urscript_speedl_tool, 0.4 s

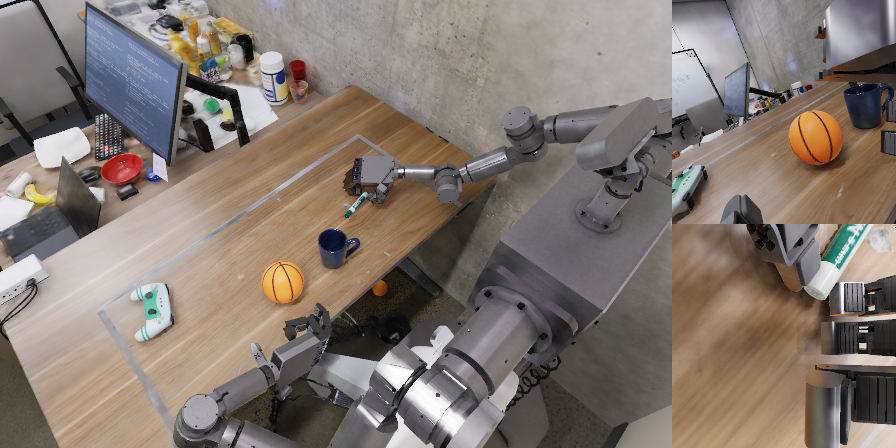R 91 1090 961, -10 99 5, 80 11 -58, 15, tips -59 -77 127, -62 -100 125, -34 -106 114, -5 -90 65. L -129 945 412, -64 36 68, 73 0 69, 127, tips -61 48 146, -94 191 126, -72 216 120, -11 105 32. Camera 1095, 0 79 61, 100 0 0

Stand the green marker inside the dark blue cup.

speedl(in_tool([-0.005, 0.000, -0.008, 0.00, 0.01, -0.01]), a=5) # right
rq_move(241) # right
set_thumb([0.000, 0.000, 0.000]) # right
set_index([0.000, 0.000, 0.000]) # right
set_middle([0.007, 0.027, -0.037]) # right
set_ring([0.000, 0.000, 0.000]) # right
speedl(in_tool([0.000, 0.000, 0.000, 0.00, 0.00, 0.00]), a=5) # left
rq_move(2) # left
set_thumb([0.000, 0.000, 0.000]) # left
set_index([0.000, 0.000, 0.000]) # left
set_middle([0.000, 0.000, 0.000]) # left
set_ring([0.000, 0.000, 0.000]) # left
